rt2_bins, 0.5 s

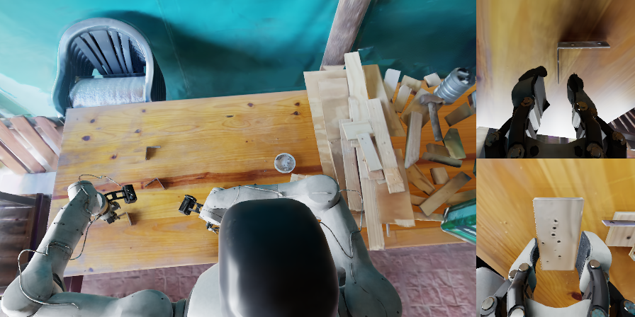R 313 127 43, 8 16 -98, 89 -46 0, 49. L 354 513 41, 1 0 -100, -93 -38 -1, 25. Camera 79 30 1180, 38 -2 -92, -8 -100 -2

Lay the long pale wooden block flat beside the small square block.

0 128 128 116 128 128 128 242 128 128 117 128 128 128 199
